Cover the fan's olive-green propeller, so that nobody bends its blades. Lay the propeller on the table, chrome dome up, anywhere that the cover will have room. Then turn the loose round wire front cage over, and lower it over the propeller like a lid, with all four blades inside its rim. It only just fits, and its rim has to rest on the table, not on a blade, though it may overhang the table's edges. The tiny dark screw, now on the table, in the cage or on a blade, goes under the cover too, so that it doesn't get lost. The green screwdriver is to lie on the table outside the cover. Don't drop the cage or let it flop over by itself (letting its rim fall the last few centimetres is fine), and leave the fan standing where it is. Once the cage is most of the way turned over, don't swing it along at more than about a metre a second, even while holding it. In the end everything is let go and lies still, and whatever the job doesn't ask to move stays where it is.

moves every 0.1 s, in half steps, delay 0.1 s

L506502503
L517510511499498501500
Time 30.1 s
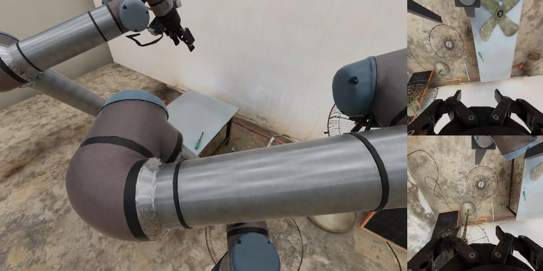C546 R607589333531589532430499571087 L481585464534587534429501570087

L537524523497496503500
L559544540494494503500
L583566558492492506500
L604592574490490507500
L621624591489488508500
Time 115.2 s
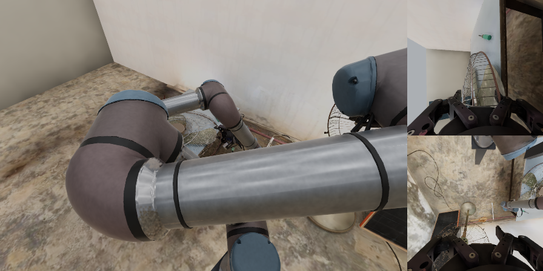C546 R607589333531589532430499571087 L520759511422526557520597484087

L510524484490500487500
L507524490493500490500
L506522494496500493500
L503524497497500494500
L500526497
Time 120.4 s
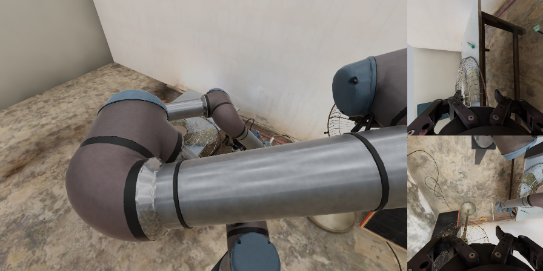C546 R607589333531589532430499571087 L542765499425536555529593478087

L521468490
L513478496
L507484499
L504488499
L503488500
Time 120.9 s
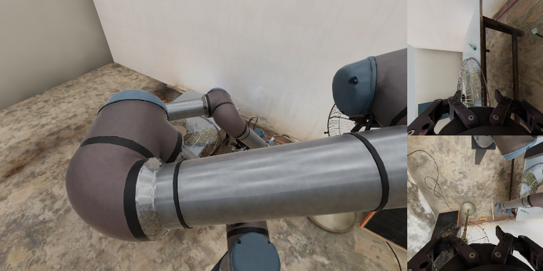C546 R607589333531589532430499571087 L546762497425536555529593478087

L503490500
L503490500
L503490500
L503490500
L503490500
L503490500
L500492500
L500494500
L499496499
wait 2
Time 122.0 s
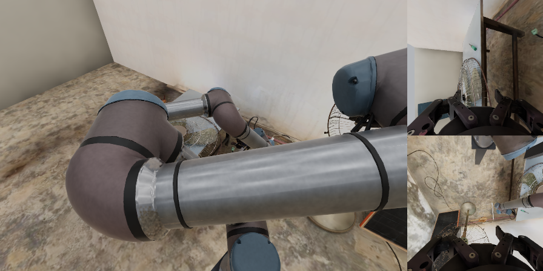C546 R607589333531589532430499571087 L546761497425537555529593478087

done
